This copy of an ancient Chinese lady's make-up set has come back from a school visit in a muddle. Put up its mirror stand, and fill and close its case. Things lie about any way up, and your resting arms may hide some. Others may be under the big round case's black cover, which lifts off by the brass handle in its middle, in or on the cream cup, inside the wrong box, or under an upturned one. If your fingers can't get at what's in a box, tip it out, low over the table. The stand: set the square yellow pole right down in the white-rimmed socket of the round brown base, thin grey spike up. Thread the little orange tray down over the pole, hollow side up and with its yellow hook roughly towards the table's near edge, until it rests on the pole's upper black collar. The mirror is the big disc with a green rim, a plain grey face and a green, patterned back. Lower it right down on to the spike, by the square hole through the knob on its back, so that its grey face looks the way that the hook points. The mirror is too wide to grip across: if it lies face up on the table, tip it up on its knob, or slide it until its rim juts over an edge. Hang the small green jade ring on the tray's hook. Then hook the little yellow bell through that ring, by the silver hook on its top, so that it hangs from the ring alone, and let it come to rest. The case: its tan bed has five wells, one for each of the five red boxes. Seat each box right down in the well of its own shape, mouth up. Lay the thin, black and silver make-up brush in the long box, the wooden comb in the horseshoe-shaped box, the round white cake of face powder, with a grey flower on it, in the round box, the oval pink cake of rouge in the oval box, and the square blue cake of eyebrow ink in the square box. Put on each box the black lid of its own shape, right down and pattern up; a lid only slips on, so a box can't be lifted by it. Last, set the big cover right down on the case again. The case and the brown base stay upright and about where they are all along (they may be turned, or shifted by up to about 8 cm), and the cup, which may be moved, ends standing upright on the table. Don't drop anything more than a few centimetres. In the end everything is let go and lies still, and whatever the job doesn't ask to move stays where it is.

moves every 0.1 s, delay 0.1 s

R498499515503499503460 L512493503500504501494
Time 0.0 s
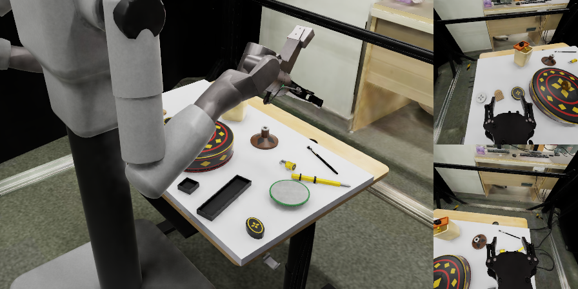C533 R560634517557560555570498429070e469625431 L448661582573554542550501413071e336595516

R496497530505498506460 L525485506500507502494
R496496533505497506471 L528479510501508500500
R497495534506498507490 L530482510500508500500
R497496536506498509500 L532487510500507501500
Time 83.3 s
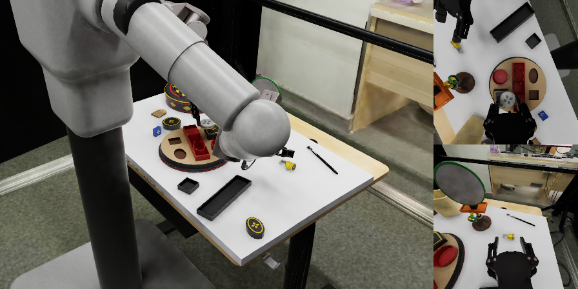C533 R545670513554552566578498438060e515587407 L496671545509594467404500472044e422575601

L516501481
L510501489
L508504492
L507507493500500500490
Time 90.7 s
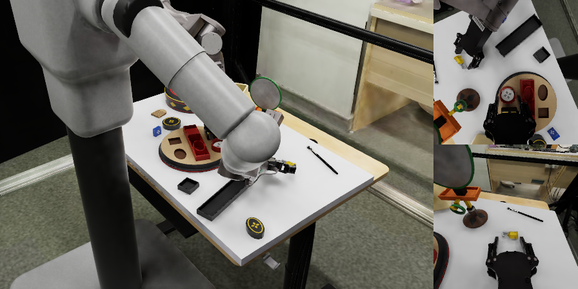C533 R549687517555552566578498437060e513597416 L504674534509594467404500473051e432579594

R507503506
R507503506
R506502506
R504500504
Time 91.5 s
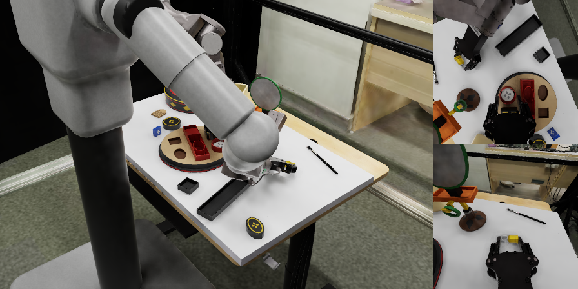C533 R551688519555552565577498437047e513599418 L504674534509594467404500473051e432579594

R501500501500500500460
R501500501500500500460
R502500501500500500460
hold
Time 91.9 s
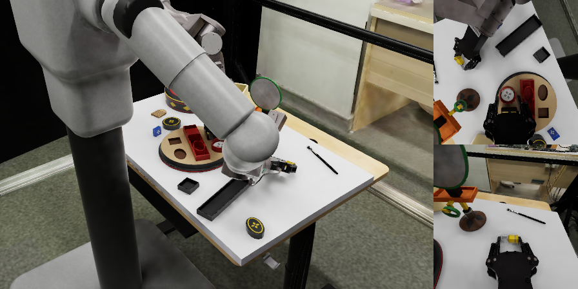C533 R551688520555552566578498437047e513599418 L504674534509594467404500473051e432579594

hold
hold
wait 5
R497487501499499501490 L508494512500503494487
R495474502499498502490 L515488524500506488487
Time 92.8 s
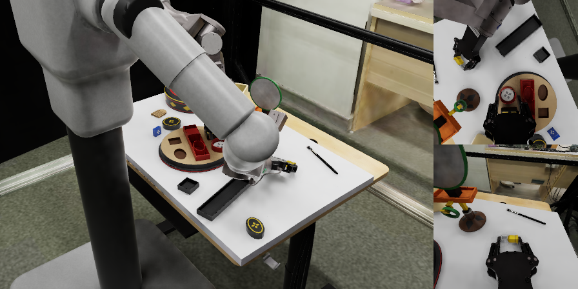C533 R551687519554554565578498437047e514597418 L505673535511593466403503476046e431578595

R497475503 L512491522501503491492
R484477507499493504490 L508486519500504491500
R467475512496487509490 L509478521499507487500
R460466517496486510490 L503470523500507485500
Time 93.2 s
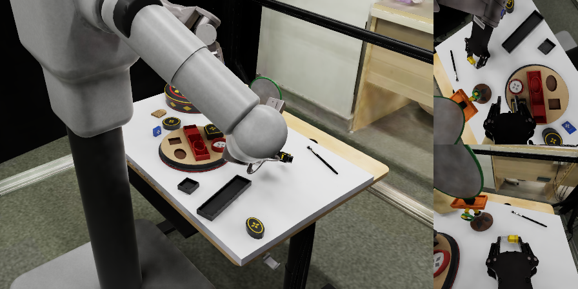C533 R543678522542560568584502446047e516591413 L510667545524590465403519483039e424575600

R458463518497486510490 L494465516500507485500
R457462519497485510490 L484465505498508485500
R458462518497486509490 L479468501498509485500
R464466517498488507490e502495499 L479476498498508488500e461498509
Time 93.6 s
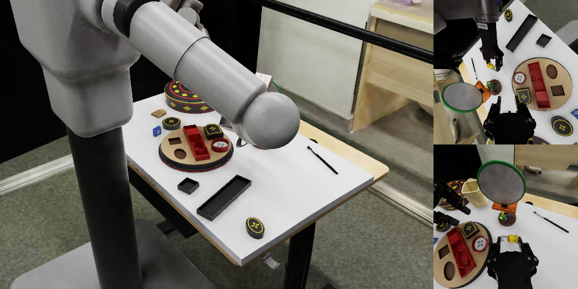C533 R524666528518570569592513463047e519584411 L505653549539583460409540494039e410570607

R470472514498489506490e501498501 L483483498498506491500e468501505
R473477511498491507490 L486486497497505491500
R472476512498489508490 L486487497496507490500
R472475514497487508490 L484487497495508490500
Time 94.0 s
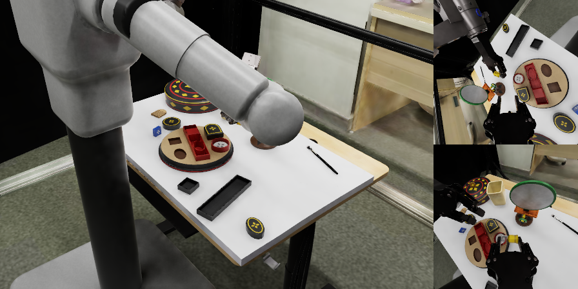C533 R512657532498574567595522477047e521583412 L500646548547574452416554501039e397569609

R483481511498492505490 L488493499497505493500
R484482511499491505490 L489495498496506493500
R478483508497487508490 L488492496494509490500
R490486508499492505490 L492498501497505494500
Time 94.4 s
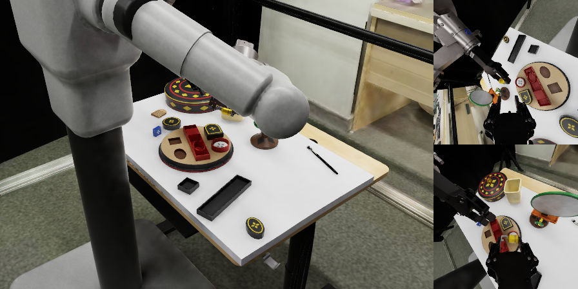C533 R502650535479576561594533492047e523582417 L495641546550564442424565506039e390568609

R494488508498493505490 L493499501496505495500
R487490505496489508490 L492495497494509492500
R493490507499492505490 L494499502496505495500
R496492506498492504490 L495499502495505495500
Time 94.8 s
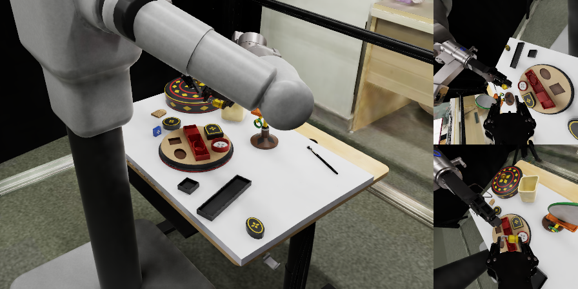C533 R498646538466576555591540501047e526582423 L493639546550556434431571508039e388569609

R491493503496490507490 L494497499494508493500
R494492506498492505490 L495500501496506495500
R496495504498493504490 L498501500498502498500
R495496503497492505490
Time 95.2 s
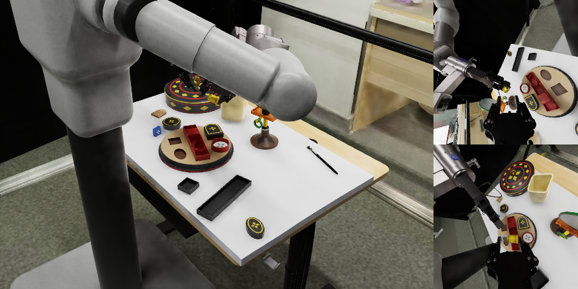C533 R494644538452574546586549511047e528581429 L491638546549548427437577509039e387571609

R496496503497492505490
R498497503499495504490
R498497503498493504490
R496497502497490506490e508486523
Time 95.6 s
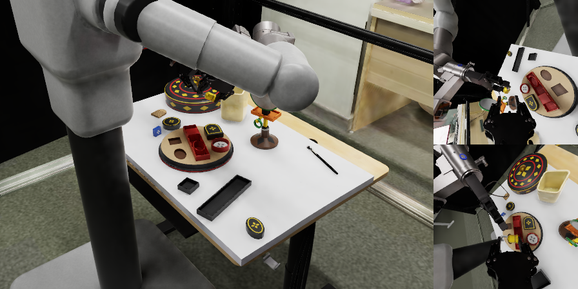C533 R492642538441572537580557518047e530579435 L491638546549548427437577509039e387571609

R497496504497491506490e508484524
R502499502498496502490
R502500502
hold
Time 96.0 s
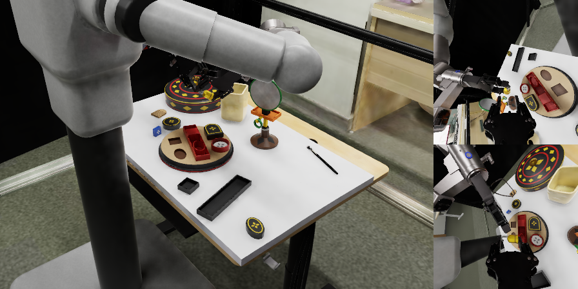C533 R492641539435569531576562522047e532576441 L491638546549548427437577509039e388571609

hold
L504504494
L507507489
L507507488
L504505494
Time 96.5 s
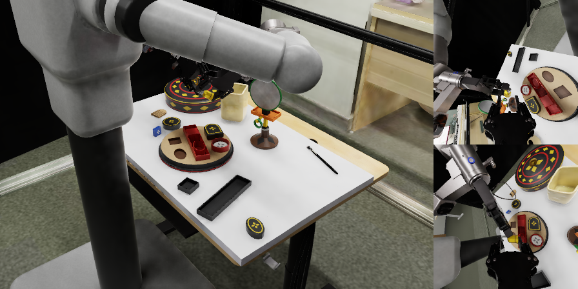C533 R492641540435569531576561522047e532576441 L493640543549548427437577509039e390572608

L503504495
L503505495
L503505494499500501500
L503505495
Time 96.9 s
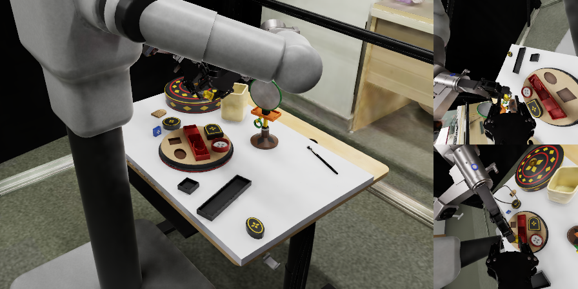C533 R492641540435569531576561522047e532576441 L494642541548548427437577508039e392574608

L503504495
L503504495
L503503496
L501502499
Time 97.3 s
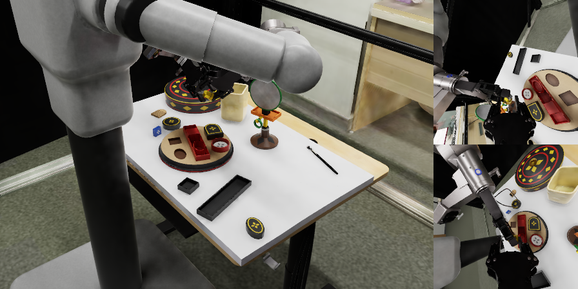C533 R492641540435569531576561522047e532576441 L496643539548548427436577508039e394575608

L500502500
L500501501500500500462
L500501500500500500462
L500501500500500500476
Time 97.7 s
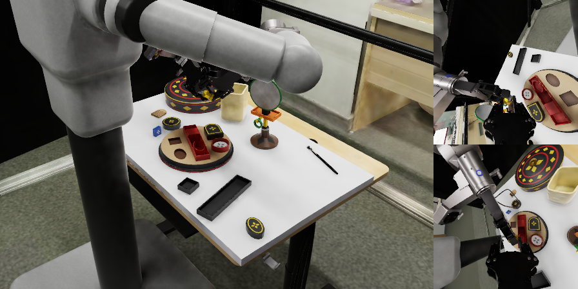C533 R492641540435569531576561522046e532576441 L495643539548548426436577508020e394575608

L501500500500500500481
L501500500500500500481
L500500500500500500481
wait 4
R500500500500500500516
R500500500500500500516
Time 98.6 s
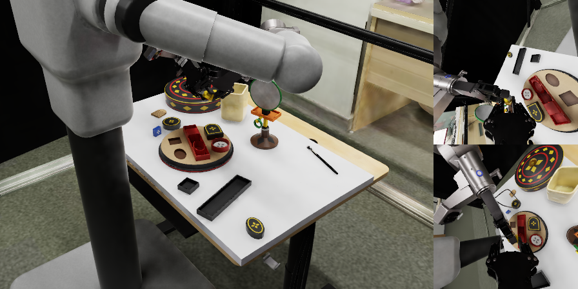C533 R492641540435569531576561522047e532576441 L495643539548548426436577508020e394575608

R500500500500500500513
hold
hold
hold
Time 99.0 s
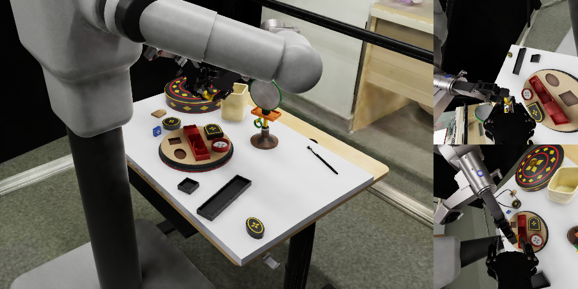C533 R492641540435569531576561522060e533575440 L495643539548548426436577508020e394575608

hold
R509491496
R517482491
R525483484502503496500 L500499501
R527489478503505494500 L499498503
R525492477503505494500 L498497504
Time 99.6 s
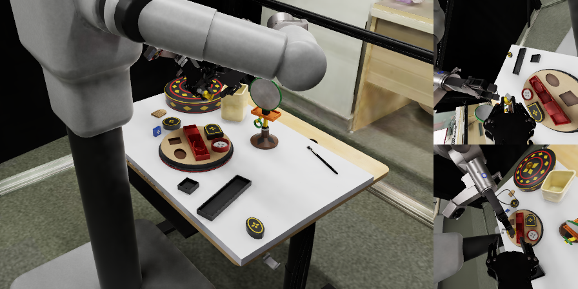C533 R499636533438571534579558521060e532571433 L495643539548548426436577508020e394575608

R523495477503505494500 L504504502496493503490
R522498475503506493500 L511511500492487505490
R523500473503507492500 L511516497491485505490
R521501472504506493500 L512517497491485505490
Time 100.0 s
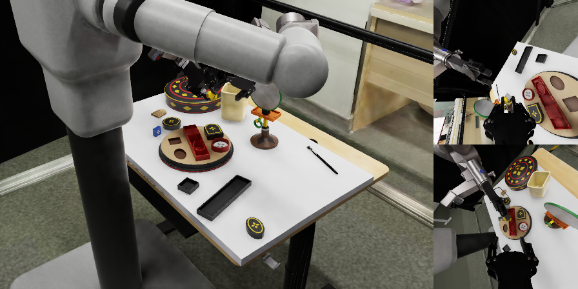C533 R509634524449575542586549517060e529567419 L500646540558544431433574491020e394578607

R520501473503506493500 L511516497490485505490
R519501474502506493500 L512516498490485505490
R516500478503505494500 L512516498491485506490
R515501480503505495500 L512516497491485505490
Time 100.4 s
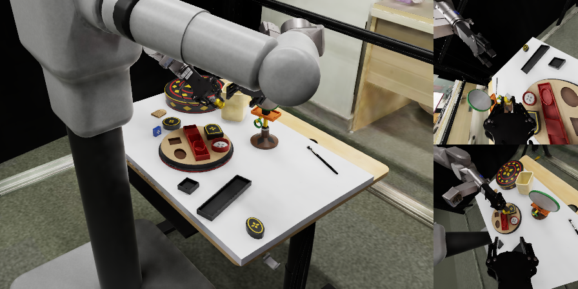C533 R516634514460577550591539513060e523564407 L505652540569540440433566466020e394584604

R512501483502504496500 L512515496490485505490e500522490
R511501484501504497500 L512516497490485505490
R509501487501503497500 L513515498490485505490
R508502488501503497500 L512516497490485505490
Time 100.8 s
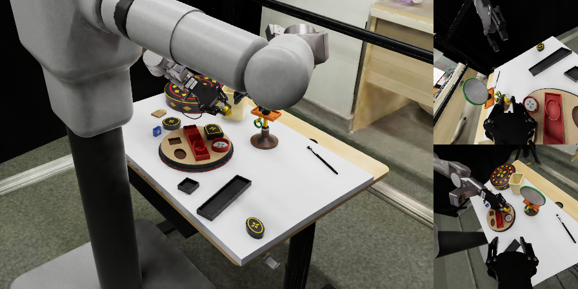C533 R521634509467578554594534509060e519561400 L511657539579537451439555442020e395592600

R506501490501502498500 L513516497491485505490
R506501490500502498500 L512516497491485505490
R503501494 L513515497490485505490
R500501497 L513516497490485505490
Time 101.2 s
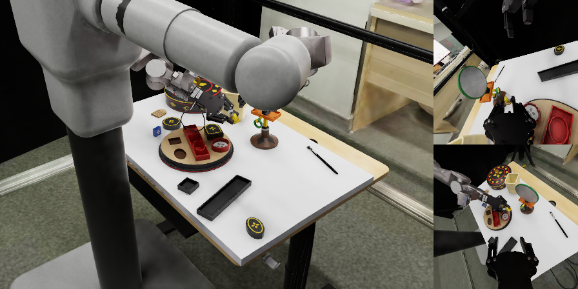C533 R524634506471578556595531507060e516560397 L517663539586537465451541423020e397599595

R499501499 L513515498490485505490
L513515497490485505490
L513515498491485505490e504523476
L513515497491485504490e504523475
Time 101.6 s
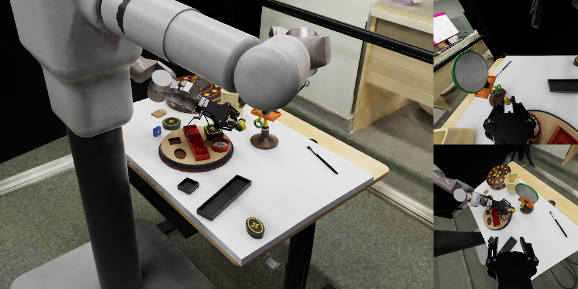C533 R524634506471578556595531507060e516560396 L522669539589540480467527409020e400606588

L507510498494491502490
L506509498494492503490
L508510501493489504490
L507507498494491503490
